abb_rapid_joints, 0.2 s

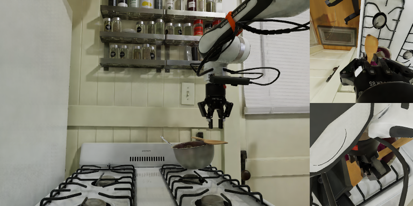R joints -7 -3 -4 -114 -1 113 13, 541 -105 194, 3 -2 -100, 41 91 0, 35. Camera 47 529 209, 81 -58 9, -58 -82 0
MoveAbsJ [-6.7,-3.1,-4.0,-113.9,-0.8,112.6,13.5], vmax, fine, tool0;
g_MoveTo 35.2;

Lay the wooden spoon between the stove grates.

MoveAbsJ [-7.0,3.7,-4.2,-104.6,0.2,108.5,15.2], vmax, fine, tool0;
g_MoveTo 35.0;
